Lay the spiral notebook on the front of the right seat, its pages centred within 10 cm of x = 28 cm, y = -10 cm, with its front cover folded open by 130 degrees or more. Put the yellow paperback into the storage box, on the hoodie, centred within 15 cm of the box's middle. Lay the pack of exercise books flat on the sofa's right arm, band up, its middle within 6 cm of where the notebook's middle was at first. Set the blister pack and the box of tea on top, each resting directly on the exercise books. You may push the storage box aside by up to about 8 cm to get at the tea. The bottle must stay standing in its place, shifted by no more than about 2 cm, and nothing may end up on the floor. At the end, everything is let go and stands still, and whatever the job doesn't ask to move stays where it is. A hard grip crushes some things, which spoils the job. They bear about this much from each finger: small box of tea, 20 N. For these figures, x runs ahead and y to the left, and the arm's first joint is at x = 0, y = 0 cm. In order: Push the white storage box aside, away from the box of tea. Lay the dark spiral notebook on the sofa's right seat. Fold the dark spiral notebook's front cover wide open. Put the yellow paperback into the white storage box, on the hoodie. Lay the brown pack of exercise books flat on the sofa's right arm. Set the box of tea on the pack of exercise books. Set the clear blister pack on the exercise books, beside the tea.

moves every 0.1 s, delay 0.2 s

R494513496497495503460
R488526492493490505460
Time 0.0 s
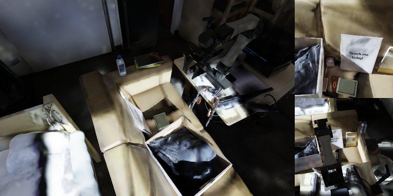C554 R556668404438568462452505587074

R489531491493488505470
R487537488492485506491
R483533482489482509509
R484529483490483509500
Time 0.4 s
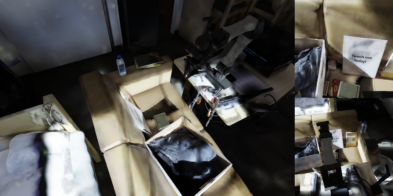C554 R554675404438565455447507584027

R483531482489482509500
R482533480488480510500
R486530483490482509500
R487533483490482509500
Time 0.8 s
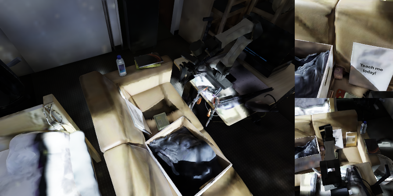C554 R549685400441555441435511575029

R486531481488481511500
R488527484489483510500
R488532485489482510500
R488530484488481511500
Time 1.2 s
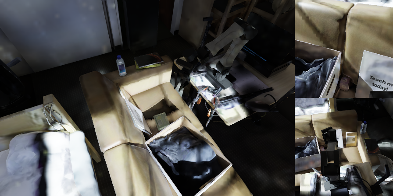C554 R543696397447545428424513564029

R490525486490483511500
R493529486490482510500
R493528485489481511500
R493526486490483510500
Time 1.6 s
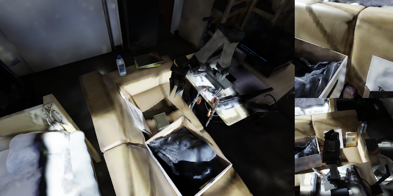C554 R538707393455534417416514552029

R492528486490484510500
R490523484490483511500
R489521484490484511500
R492527485491485508500
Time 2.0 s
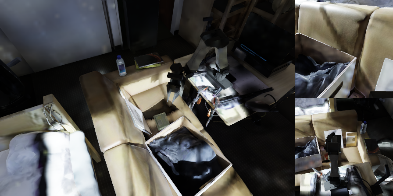C554 R535718389466524409408513538029

R496530484492485506500
R497533484493485504500
R499536483494485502500
R501538482494486501500
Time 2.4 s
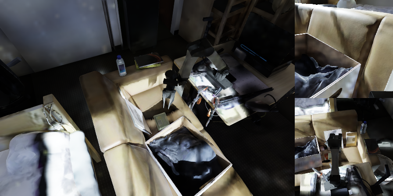C554 R529729384478513403403507523029

R503541481495486499500
R509531485497488498500
R510532484497488497500
R508534483497488497500
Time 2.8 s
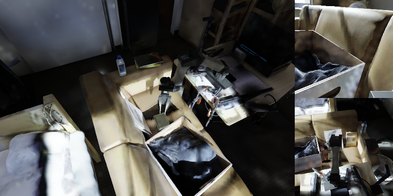C554 R525739380487508401401505513029

R504544481497487497500
R511540486498489494500
R513540486499489494500
R512540484499488495500
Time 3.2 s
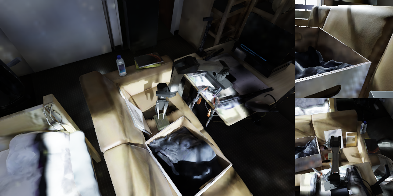C554 R523747374497504400400502503029

R508542482498488496500
R514543480499488494500
R520540481501489492500
R521533483501490492500
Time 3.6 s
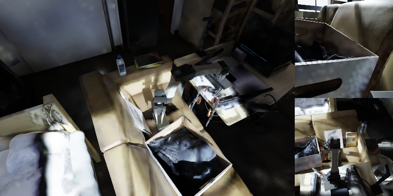C554 R521756369506502400400500494029

R518524488502492493500
R517523491502494493500
R517524493502495492500
R516526493502495493500
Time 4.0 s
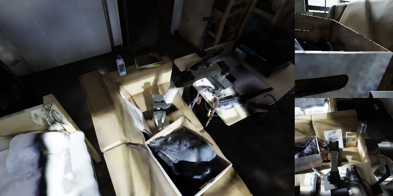C554 R523762363514501401401500486029

R518527493503495492500
R519526494503495491500
R517524495503496492500
R516524495503496493500
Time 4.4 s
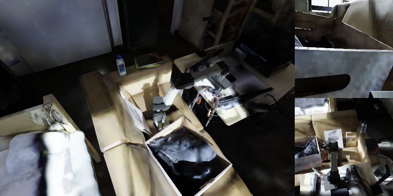C554 R523764360517500402402500483029

R517524497503496492500
R516522498503497493500
R516521500503497493500
R516520502503498493500
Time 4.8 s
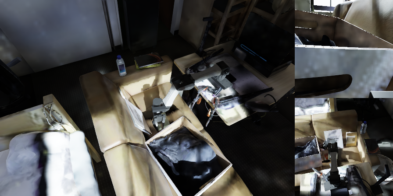C554 R524766358519500402402501481029

R515519502502498494500
R515518502502498494500
R515518502502498494500
R513516502502498495500
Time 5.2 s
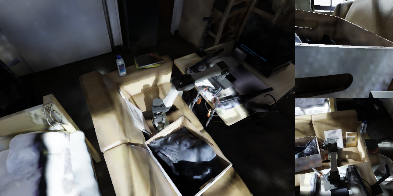C554 R524767358520501402402502480029

R509510501501498496500
R505505501
hold
R499498500
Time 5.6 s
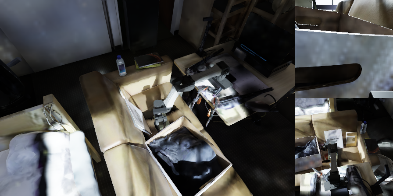C554 R528771358521501402403506479029

R497496499
R496496499
R497496499
R498498500
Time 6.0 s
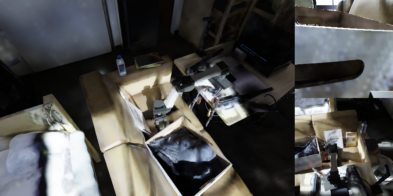C554 R529771358522501402403508478029

hold
hold
R503500495500499500500
R507501490500498500500
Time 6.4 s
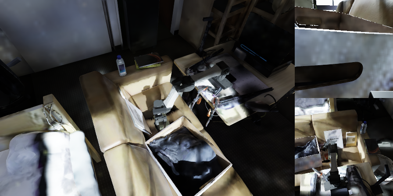C554 R528771358522501402403507478029

R510501486500497500500
R512501484500497500500
R519502478501495500500
R529502468501492499500
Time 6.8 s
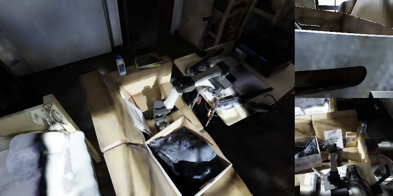C554 R529770356524501403403506476029

R535502461501490499500
R540502455501489499500
R545502449501488498500
R549503446501486497500
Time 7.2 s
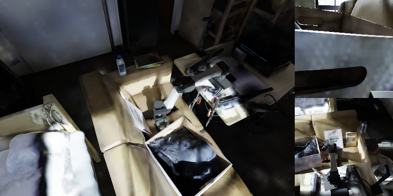C554 R529770355523501403403505477029

R551504448502485497500
R549505452502486497500
R500500500500500500500
R500500500500500500500
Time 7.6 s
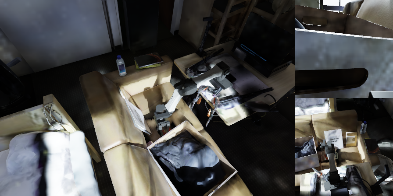C554 R533769348527501404404503473029

R498501505
R500501503
R499502504
R500502503
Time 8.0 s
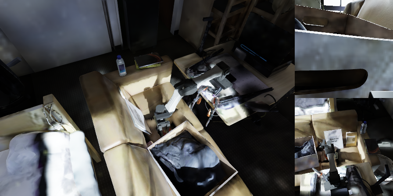C554 R533769347528500404404502472029

R500502502
R500503504501501498500
R499507507502501496500
R499508508503501495500
R499508508502501495500
R500507507502501496500
R500506505502501497500
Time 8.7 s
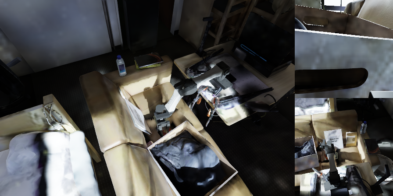C554 R533769348528501404404503472029

R501505504502501498500
R501505503502501497500
R500504503
R497500502
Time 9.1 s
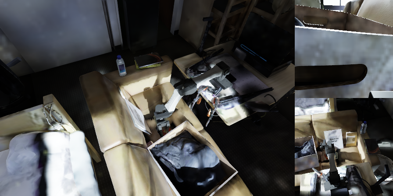C554 R534770349528501404404506472029

R497499501
R497498501
R498497500
R498496499
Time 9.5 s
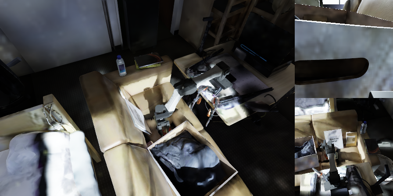C554 R534772349528502404404508473029

R497495498
R496494498
R496494498
R501494492499499502500
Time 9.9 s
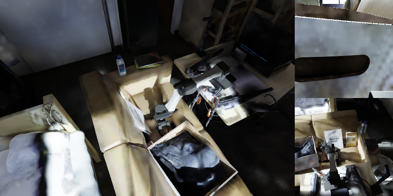C554 R534772350528502404404509473029

R506495487499497502500
R509495484499497501500
R510495481499496501500
R519495474499494501500
R527496467499492501500
R534496461499490502500
R539496454499488502500
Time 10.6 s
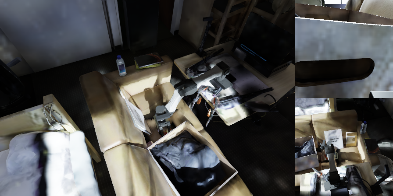C554 R536772348529502404405509471029

R544496448499487502500
R531496459499491501500
R518498474499496501500
R504500489499500501500
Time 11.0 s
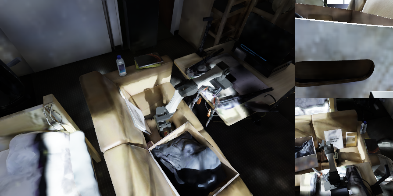C554 R538771345533502406406509468029

R497502497499502500500
R494502502499503500500
R492502506499503501500
R493504509500504500500
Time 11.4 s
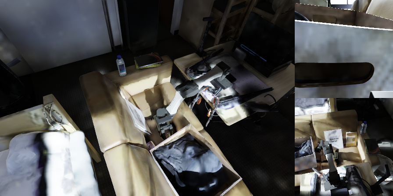C554 R539770342534502406406508466029

R494506511500503500500
R495506511500503500500
R495503509
R497503509500502500500
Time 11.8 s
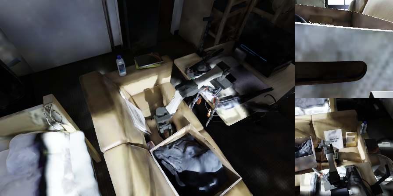C554 R537770344532502405405508468029

R498503508
R498502507
R497499503
R498499501
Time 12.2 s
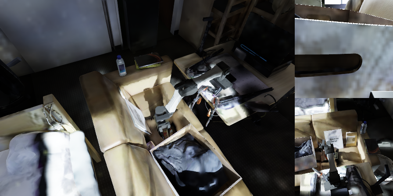C554 R535771347530502404405510471029

hold
hold
hold
R497495514504506504518
R494491527510512505518
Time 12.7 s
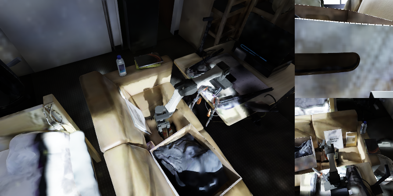C554 R535771347529502404405510471029

R492490525509511505508
R480486527510513510500
R481492531513515510500
R494502527513512504500
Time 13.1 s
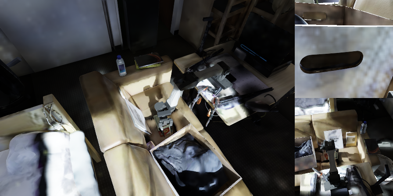C554 R535768354521509403403510480047

R493504531514513503500
R492503534516515504500
R496503529514512502500
R491498532515514504500
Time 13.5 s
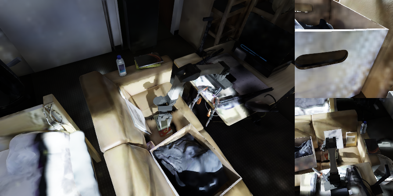C554 R531764363507522403400504494047

R487496535516516505500
R493499529513513503500
R490498533514514503500
R490498537516516503500
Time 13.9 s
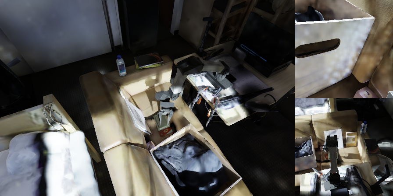C554 R529762373493535406400501507047

R496500531514513501500
R492497534515514503500
R490496538517516504500
R495500532514513502500
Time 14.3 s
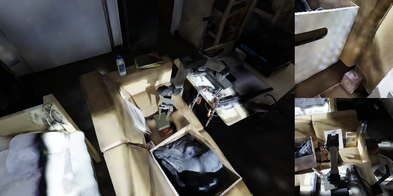C554 R527759383480545413402495520047

R493498536515515502500
R491498539516516503500
R493496545519519502500
R490494547520521503500
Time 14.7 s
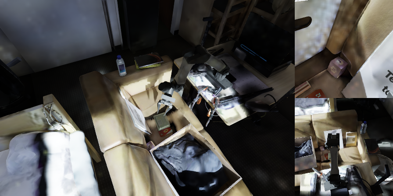C554 R524756392467555423406487532047

R488494547521521504500
R490495547521521503500
R492497548522522503500
R493497548522522502500
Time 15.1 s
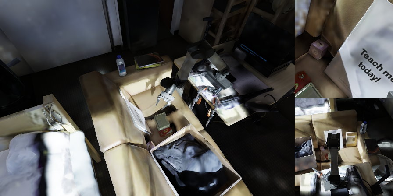C554 R520752404451564441414475545047

R493497547522523502500
R493496544522522502500
R492495542521522503500
R491493541521522503500
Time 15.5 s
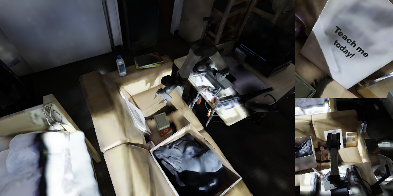C554 R516749417438571466426461555047

R488490537521522504500
R486488535521522505500
R488489535520522505500
R491494537520522504500
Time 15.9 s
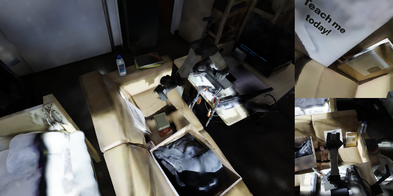C554 R512746429431572494439447559047

R495499538521523502500
R498504538521523501500
R500506538521523500500
R501505538521523500500
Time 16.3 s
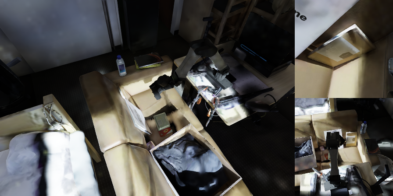C554 R505739439426564521457431558047

R500503538521523501500
R499502538521523501500
R500501539521523501500
R500501541522523501500
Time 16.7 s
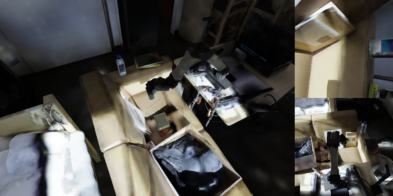C554 R502736448430554546472419552047

R501500541522523500500
R502500539522523500500
R502499537522523500500
R502499536522522500500
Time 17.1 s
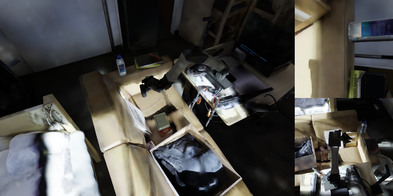C554 R498733459439539569487409540047

R500501537521521500500
R499503538519519500500
R501505528513514499500
R501508524508509499500
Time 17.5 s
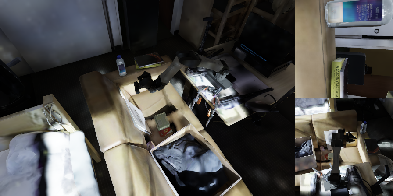C554 R495730470454522586497403523047

R499510519505504499500
R496514516503502499500
R497518513
R498520513
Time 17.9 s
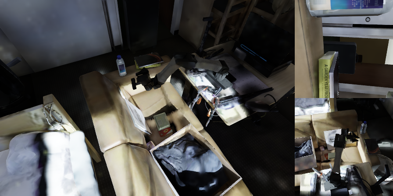C554 R493728479462514591500401515047

R498520511
R497520509
R496520508
R496520507
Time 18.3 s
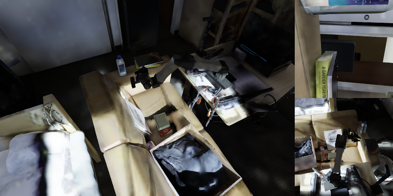C554 R492729483464513592500401514047

R496520508
R498520505
R499520503
R500519500
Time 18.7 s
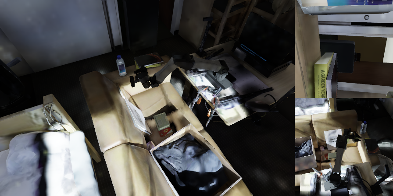C554 R491729485464513592500401514047

R500519499
R500519499
R500519499
R501517499
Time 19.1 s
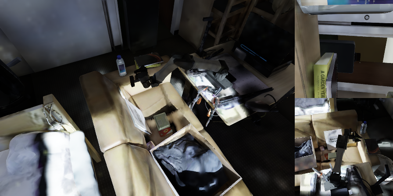C554 R491730486464513592500401514047

R501511499
R499503499
R498498499
R498497500
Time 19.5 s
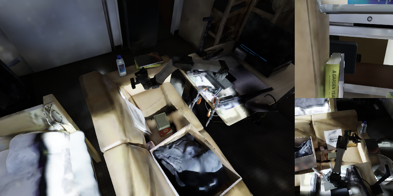C554 R492735486463514592497401514047

R499498500
hold
hold
R498502508
